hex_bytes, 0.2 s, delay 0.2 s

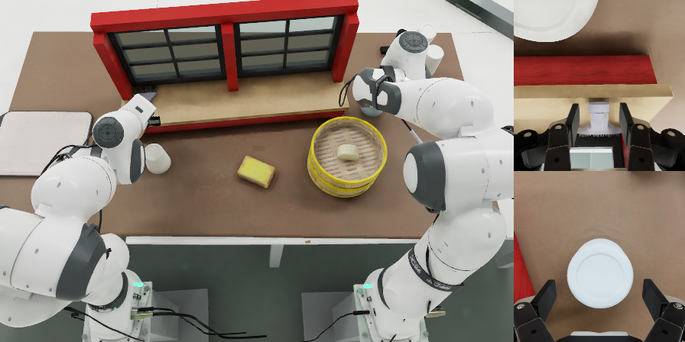R 380 1069 754, 3 97 22, 98 1 -19, 88. L -361 1042 658, -6 80 60, -100 -1 -9, 44. Camera 1135, -1 91 42, 100 1 0

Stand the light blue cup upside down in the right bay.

8008037F98008008000BD7CD7FA6AA83282B8517EE
